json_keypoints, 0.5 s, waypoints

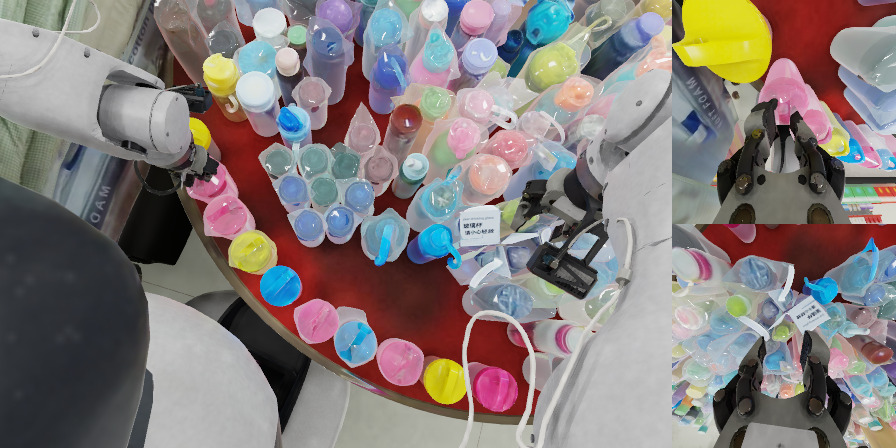R 417 -346 308, -26 2 -96, 9 100 0, 50. L 309 179 151, 0 -2 -100, 27 -96 2, 14. Camera 203 -135 944, 15 7 -99, 42 -91 0
{"right": {"points": [448.1, -349.4, 423.4, 413.6, -381.3, 307.5, 419.7, -311.6, 307.7]}, "left": {"points": [308.7, 181.2, 270.6, 313.3, 162.3, 150.9, 304.2, 195.3, 150.3]}}

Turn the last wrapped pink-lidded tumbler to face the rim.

{"right": {"points": [447.9, -349.4, 423.3, 413.4, -381.9, 307.4, 419.6, -311.2, 307.5]}, "left": {"points": [309.0, 184.0, 271.1, 302.6, 175.8, 151.1, 314.8, 191.6, 151.1]}}
